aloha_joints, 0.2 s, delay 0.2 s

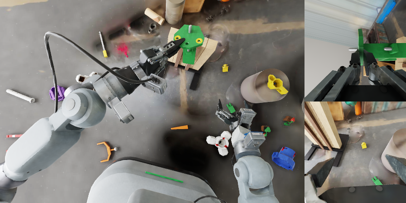R joints -91 67 21 114 20 -27 7, 411 -203 220, 78 13 -61, 17 -99 0, 101. L joints 68 -42 -13 -126 32 0 13, 480 59 521, 75 -66 -8, -24 -16 -96, 8. Camera 289 69 967, 5 7 -100, 23 -97 -5
[1.184, -0.736, -0.219, -2.194, 0.556, -0.009, 0.227, 0.08, -1.596, 1.177, 0.375, 1.994, 0.353, -0.479, 0.129, 1.00]

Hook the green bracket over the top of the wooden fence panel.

[1.069, -0.780, -0.121, -2.071, 0.737, -0.124, 0.147, 0.00, -1.596, 1.177, 0.375, 1.994, 0.353, -0.479, 0.129, 1.00]
